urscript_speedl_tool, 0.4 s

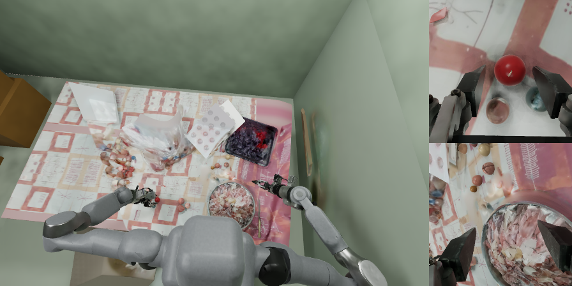R 270 1209 280, -51 77 38, 75 61 -25, 68. L -355 1415 223, 39 92 10, 25 0 -97, 50. Camera 1435, 2 91 41, 100 -2 0

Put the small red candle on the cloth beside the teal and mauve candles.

speedl(in_tool([0.000, 0.000, 0.000, 0.00, 0.00, 0.00]), a=5) # right
rq_move(59) # right
speedl(in_tool([0.002, 0.002, -0.028, 0.00, 0.00, 0.00]), a=5) # left
rq_move(110) # left
